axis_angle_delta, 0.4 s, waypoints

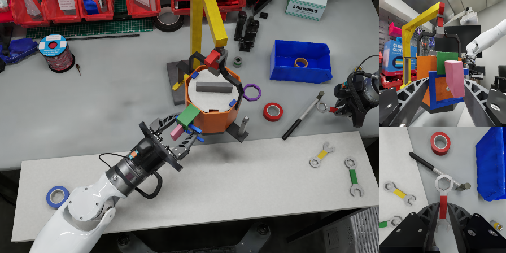R 515 -402 77, 19 16 -97, 95 -27 14, 14. L 451 21 192, 58 -79 21, -80 -59 -3, 48. Camera 94 51 899, 44 -4 -90, -8 -100 0

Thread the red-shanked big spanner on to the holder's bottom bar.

right position: -1.4 4.8 1.6; rotation: 0.93 -0.25 0.29 7.9; gripper: 0.0
left rotation: -0.93 0.31 0.16 0.1; gripper: 4.7
